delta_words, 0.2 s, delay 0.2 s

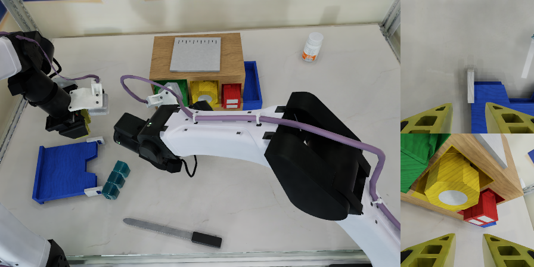R -20 519 398, 39 38 84, 70 -71 0, 21. L -300 537 374, 22 97 6, 19 2 -98, 26. Camera 619, -4 84 54, 100 5 0

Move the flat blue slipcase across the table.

R right 0 close 1 L right 2 down 4 near 1 cw 1 close 1
